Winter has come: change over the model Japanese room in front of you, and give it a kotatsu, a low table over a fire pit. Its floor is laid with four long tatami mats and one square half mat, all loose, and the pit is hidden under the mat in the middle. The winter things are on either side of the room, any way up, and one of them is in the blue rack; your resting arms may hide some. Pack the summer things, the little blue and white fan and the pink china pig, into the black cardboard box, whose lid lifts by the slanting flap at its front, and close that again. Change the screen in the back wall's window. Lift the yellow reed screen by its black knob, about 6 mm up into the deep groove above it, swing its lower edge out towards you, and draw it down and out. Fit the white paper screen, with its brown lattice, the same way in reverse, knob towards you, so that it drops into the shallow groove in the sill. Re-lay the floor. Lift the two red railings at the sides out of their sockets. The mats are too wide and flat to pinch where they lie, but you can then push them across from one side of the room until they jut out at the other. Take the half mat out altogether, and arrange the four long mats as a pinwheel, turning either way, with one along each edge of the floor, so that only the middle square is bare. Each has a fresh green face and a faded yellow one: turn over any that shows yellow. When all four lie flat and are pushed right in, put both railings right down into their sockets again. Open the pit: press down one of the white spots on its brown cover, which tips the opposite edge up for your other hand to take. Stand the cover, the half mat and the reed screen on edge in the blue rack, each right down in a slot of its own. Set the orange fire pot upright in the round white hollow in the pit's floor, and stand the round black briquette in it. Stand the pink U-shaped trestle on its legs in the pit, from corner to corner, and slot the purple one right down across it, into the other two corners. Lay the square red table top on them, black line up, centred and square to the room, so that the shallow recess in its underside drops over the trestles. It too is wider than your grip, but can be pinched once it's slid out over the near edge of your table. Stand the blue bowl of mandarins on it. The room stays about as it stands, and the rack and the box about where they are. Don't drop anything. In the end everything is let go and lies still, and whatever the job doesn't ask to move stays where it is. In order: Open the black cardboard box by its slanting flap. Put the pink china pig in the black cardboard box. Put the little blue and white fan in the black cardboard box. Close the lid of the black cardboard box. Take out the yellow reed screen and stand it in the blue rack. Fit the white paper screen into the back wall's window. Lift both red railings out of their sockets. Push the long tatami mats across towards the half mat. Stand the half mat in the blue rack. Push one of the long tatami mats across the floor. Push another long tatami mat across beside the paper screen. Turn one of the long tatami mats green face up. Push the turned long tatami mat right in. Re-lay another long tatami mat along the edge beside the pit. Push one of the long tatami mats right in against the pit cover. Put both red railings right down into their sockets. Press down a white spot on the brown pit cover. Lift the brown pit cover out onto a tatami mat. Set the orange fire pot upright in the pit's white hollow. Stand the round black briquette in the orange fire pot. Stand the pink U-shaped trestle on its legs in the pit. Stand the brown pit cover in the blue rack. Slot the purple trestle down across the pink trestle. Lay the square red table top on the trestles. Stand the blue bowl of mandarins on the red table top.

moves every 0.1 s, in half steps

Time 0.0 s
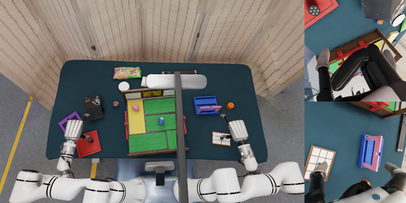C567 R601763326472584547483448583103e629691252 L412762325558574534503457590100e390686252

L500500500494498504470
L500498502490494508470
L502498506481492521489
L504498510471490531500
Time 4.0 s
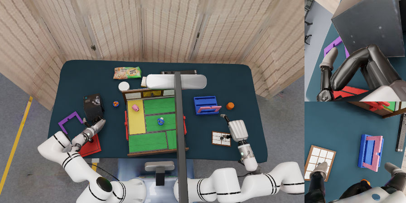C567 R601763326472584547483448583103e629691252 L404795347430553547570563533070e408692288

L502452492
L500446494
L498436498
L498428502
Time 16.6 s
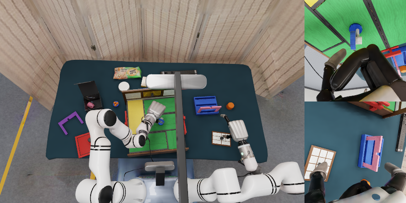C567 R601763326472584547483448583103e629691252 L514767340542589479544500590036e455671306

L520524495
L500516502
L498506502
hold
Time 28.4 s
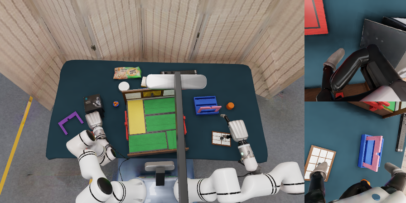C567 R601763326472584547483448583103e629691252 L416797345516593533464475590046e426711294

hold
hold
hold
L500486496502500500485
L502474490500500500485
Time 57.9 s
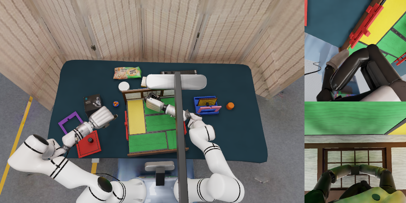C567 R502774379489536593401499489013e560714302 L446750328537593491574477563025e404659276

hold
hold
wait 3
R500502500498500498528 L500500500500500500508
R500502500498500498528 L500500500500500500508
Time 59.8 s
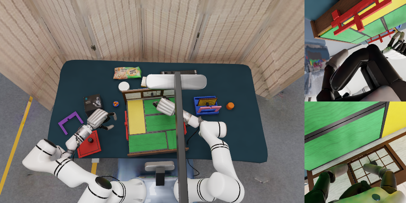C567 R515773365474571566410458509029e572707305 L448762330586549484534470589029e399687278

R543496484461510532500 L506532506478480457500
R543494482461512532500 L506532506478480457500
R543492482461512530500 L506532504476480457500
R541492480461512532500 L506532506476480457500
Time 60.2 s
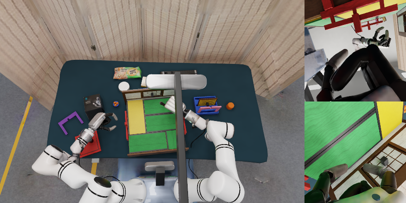C567 R523772360460580544423444532029e579707304 L449768332598515491512479597029e400701275

R543492482461514532500 L506534506478480459500
R543492480461514532500 L506536504478480459500
R543490480461512532500 L512536505478480459500
R543490478461512532500 L518536507478480459500
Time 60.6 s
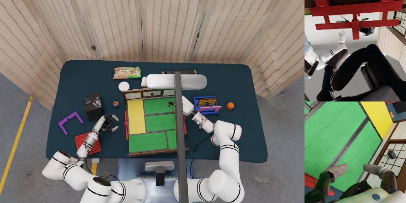C567 R531771355443579523442441556029e587706303 L451774333598483506493496600029e404713271

R543490478463514530500 L524526505487488477500
R541490476461514532500 L526516503496496496500
R541492478461512532500 L514504505
R543494478461512532500 L506500502
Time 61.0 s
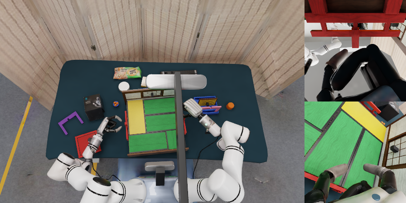C567 R540769350426567506462450578029e593704300 L455777333597478510490500599029e406718271

R545498478461512532500
R545500480461512532500
R545506482461510530500
R547510484463510530500
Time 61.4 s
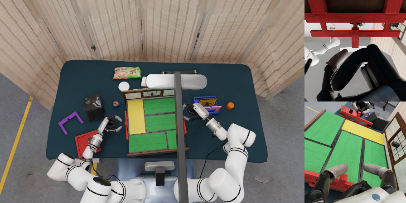C567 R548768345411545495479469593029e599706296 L455777333597478510490500599029e406718271

R549518488463510530500e531520469
R548524490461508532500e526530465
R544536496461506530500
R540546500463504528500
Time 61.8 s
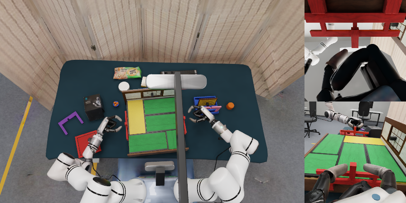C567 R558773345402518490489495599029e603712290 L455777333597478510490500599029e406718271

R510536496479502515500
R480524493
R480506497
R494498502
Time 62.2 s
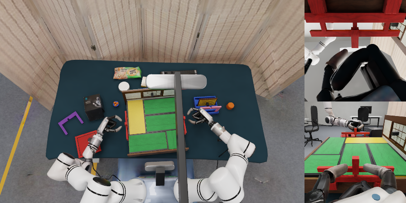C567 R557778343402514490489500599029e602716288 L455777333597478510490500599029e406718271

R500498504
hold
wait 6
R492502500 L508502500
R486504499 L514504503
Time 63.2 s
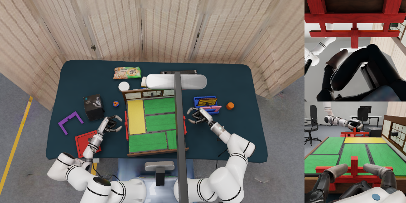C567 R556778344402515490490500599030e601716288 L456777334597478510489500599029e406718271

R474506497 L528508503
R466508497 L538510504
R470508497 L532508501
R480506497 L520504501
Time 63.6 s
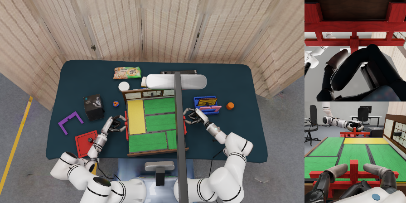C567 R550779343402515490490500599030e600717289 L462779334597478510490500599029e408720272

R492502498 L510502500
L504500498
hold
hold
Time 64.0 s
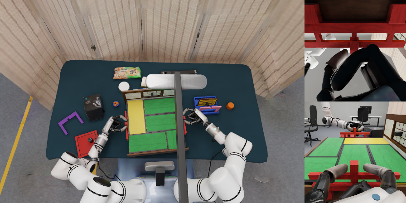C567 R550779343402514490490500599030e599717290 L462779334597478510490500599029e408720272

R500500500500500500467 L502500500500500498467
R500500500500500500467 L502500500500500498467
R500500500500500500491 L500502500500500500491
R500500500500500500491 L500502500500500500490
R500500500500500500491 L500500500500500500490
R500488500 L500488500
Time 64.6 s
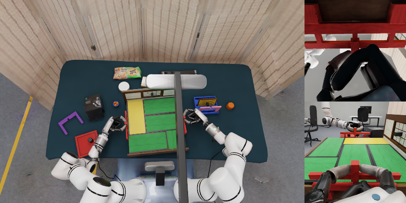C567 R550779343402514490490500599014e600716290 L463779334597478510490500599014e408719272

R500474500 L500476500
R506460500502498494491 L496462502498498506490
R510456496505498488491 L492456500495498512490
R525484489509494470491 L478480499491494530490
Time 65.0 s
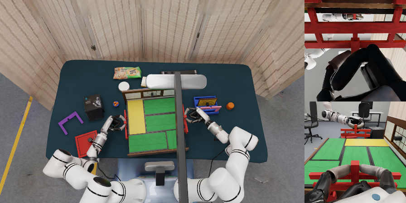C567 R550773343402519489489499599014e602707294 L462773334598482511489501599014e404712274

R535516480514490455491 L468512499488490548490
R541528478514490449491 L466522499484488549490
R539528478512490448491 L468524499484488549490
R539528480512492448491 L470524499484488549490
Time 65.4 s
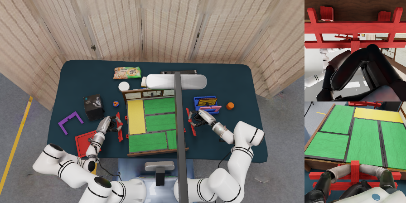C567 R559779337421559486478493597014e603695297 L454779332594528518479505598014e401698277

R539528478514492449491 L472524499484488547490
R539530478514492449491 L472524499484488547490
R537530478512492448491 L472526499486488549490
R537532478512492450491 L476528499486488549490
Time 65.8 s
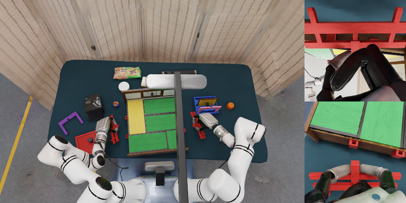C567 R567786332452587490468493594014e601689299 L447786332574564520469506595014e407696285

R537532480512492450491e498492502 L478530497486488549490
R535534478514492451491e496504502 L478530497486488549490
R533532477514492451491 L478532497486488549490
R533540475512494452491 L478538499486488549490
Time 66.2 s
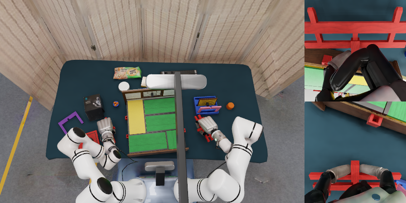C567 R576793328491600499458497591014e599691300 L441793331542589516460503591014e420703295

R531544477512494454491 L480544497486490547490
R517540485507496474491 L492540498493494526490
R502536492 L502534500500498506490
R504520500 L500520500
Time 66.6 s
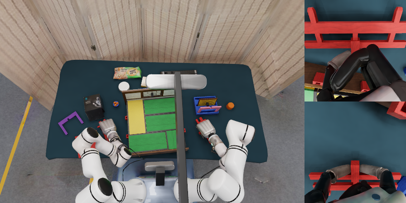C567 R579801326507600503455500590014e596699300 L439800330527595513456500590014e430711297

R502508496 L500506498
hold
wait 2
R500510500 L496510502500500504490
R500520500500502498491 L496520500502502506490
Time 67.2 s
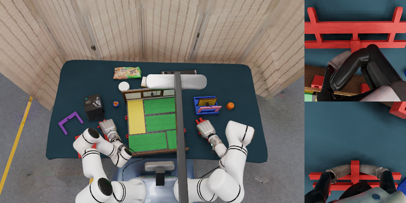C567 R579802326507600504456500590014e596701300 L439802331525596513456499590014e431712296

R500524498 L500524498
R500522498 L500522498
R502512500 L500512500
R502504500 L500506500
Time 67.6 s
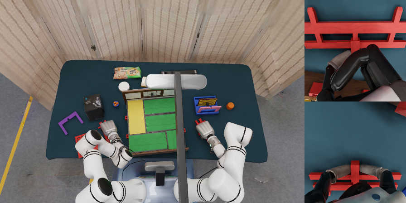C567 R579806326507600503456500590014e595704299 L439805330524596513457498590014e432715295

hold
hold
hold
R500500500500500500520 L500500498498500500540
R500500498500500500520 L500500498498500500540
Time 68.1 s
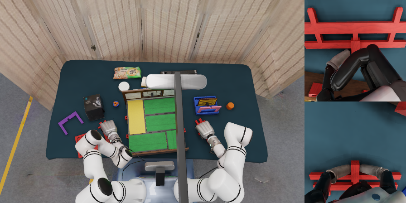C567 R579806326507600503456500590018e595704299 L439805330524596513457499590030e432715295

R500500498500500500510 L500498500500500500534
R500498500 L502498502500500500517
R496486500 L504488500500500500509
R494474498 L506476500
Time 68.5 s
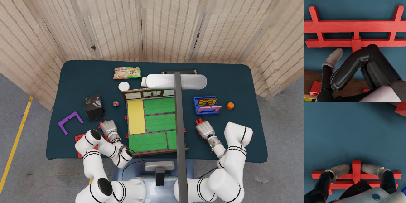C567 R579804325507600503457501590022e596702300 L439804330524596512457499590052e432713296

R492466500 L514458503488510499500
R494464500 L526446503474520501500
R496478500 L536450502462524500500
R498492502 L544458494456524500500
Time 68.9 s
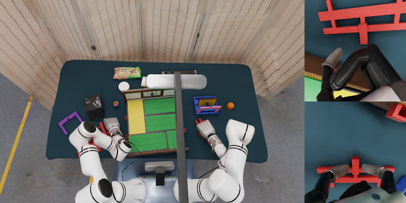C567 R578799325507600503457500590022e596698301 L445796328523596486470521593052e431698301

L559454479454506500500
L570450467452490504500
L572454459466470505500
L564460451480452505500
